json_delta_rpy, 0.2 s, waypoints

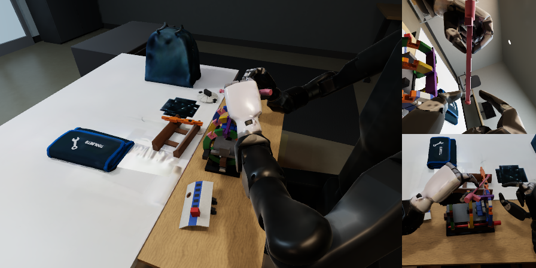R 414 -62 220, 47 88 8, 25 -23 94, 23, tips 9 93 176, 9 137 188, -6 89 119, -24 94 123, -44 99 121. L 405 11 241, 27 -90 -34, 24 -28 93, 8, tips -13 107 174, -12 141 176, 3 103 116, 23 104 115, 41 111 118. Camera 312 608 570, 28 -72 -63, -93 -36 0

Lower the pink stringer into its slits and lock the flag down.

{"right": {"position": {"x": 0.0, "y": 0.0, "z": -0.1}, "rotation": {"roll": -0.1, "pitch": 0.1, "yaw": 0.0}, "grip": 0.34, "thumb": {"thumb_x": 0.0, "thumb_y": 0.7, "thumb_z": -0.2}, "ring": {"ring_x": 0.0, "ring_y": 0.0, "ring_z": -0.2}}, "left": {"position": {"x": -6.2, "y": -0.1, "z": 0.6}, "rotation": {"roll": -2.3, "pitch": 0.7, "yaw": -0.1}, "grip": 0.00, "thumb": {"thumb_x": 0.0, "thumb_y": -0.2, "thumb_z": 0.1}, "index": {"index_x": 0.0, "index_y": 0.1, "index_z": 0.0}}}
